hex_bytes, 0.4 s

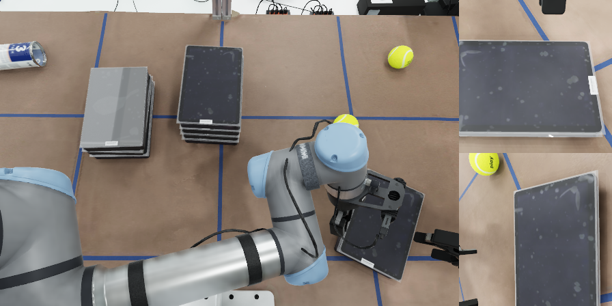R 440 675 37, -53 81 26, 72 59 -37, 87. L 293 699 113, 37 91 -18, -44 0 -90, 88. Camera 793, 2 94 35, 100 -2 0

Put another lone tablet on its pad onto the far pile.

8098077FC7F88008020077FB8037FD7FC8067F4000
